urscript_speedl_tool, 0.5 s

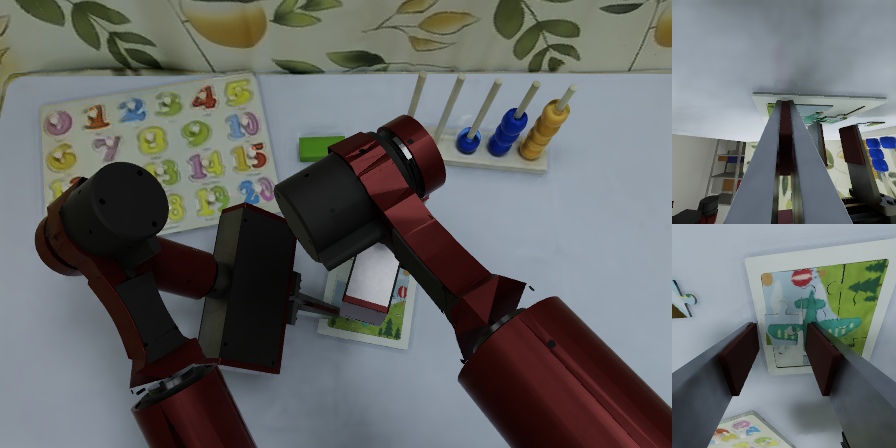R 60 630 180, 0 100 1, -28 1 -96, 39. L 3 634 128, 71 70 -6, 10 -1 100, 0. Camera 655, 2 94 35, 100 -3 0

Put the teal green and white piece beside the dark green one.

speedl(in_tool([0.001, -0.003, 0.006, 0.00, 0.00, 0.00]), a=5) # right
rq_move(152) # right
speedl(in_tool([0.000, 0.000, 0.000, 0.00, 0.00, 0.00]), a=5) # left
rq_move(255) # left
